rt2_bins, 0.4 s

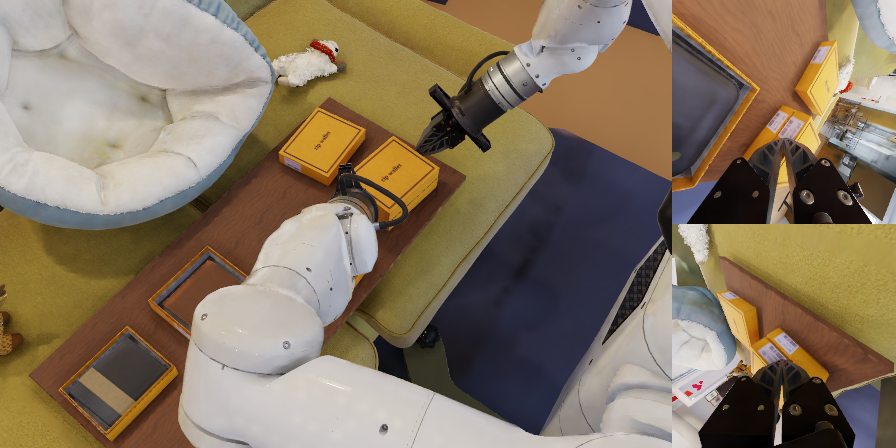R 435 -330 76, 47 58 -66, -73 -16 -66, 0. L 454 -182 77, 29 -69 -66, 53 -46 71, 0. Camera 114 362 974, 32 -45 -83, -81 -59 0

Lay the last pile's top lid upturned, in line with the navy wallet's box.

0 129 130 132 128 128 128 255 128 126 132 128 128 128 255
